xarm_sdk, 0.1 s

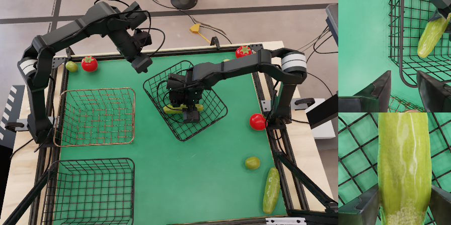R 74 -102 32, -1 14 -99, 100 -4 -1, 43. L 184 57 175, -23 -38 -90, -80 -44 39, 25. Camera -278 -10 867, 37 -2 -93, -8 -100 -1
right.set_servo_cartesian([74.2, -102.1, 32.4, -179.2, -8.1, 87.8])
right.set_gripper_position(463)
left.set_servo_cartesian([183.7, 56.8, 174.5, 156.2, -11.7, -56.0])
left.set_gripper_position(265)

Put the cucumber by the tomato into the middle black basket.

right.set_servo_cartesian([74.3, -101.6, 32.4, -179.2, -8.1, 87.8])
right.set_gripper_position(631)
left.set_servo_cartesian([183.5, 56.6, 174.8, 156.2, -11.7, -56.0])
left.set_gripper_position(253)
